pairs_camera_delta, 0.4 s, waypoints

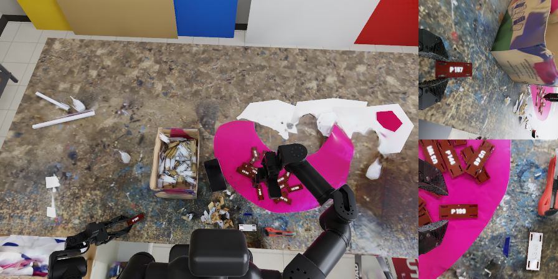R 257 227 1254, 2 53 85, -100 9 -3, 43. L -370 388 1204, 73 -14 67, 49 80 -36, 28. Camera 1280, 0 -41 -91

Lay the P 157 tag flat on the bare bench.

R: position x=-7 y=+18 z=+27 rotation rx=-0.5 ry=-0.5 rz=-0.4 grip=-2 | L: position x=+0 y=+5 z=+12 rotation rx=-0.1 ry=+0.0 rz=-0.1 grip=-11
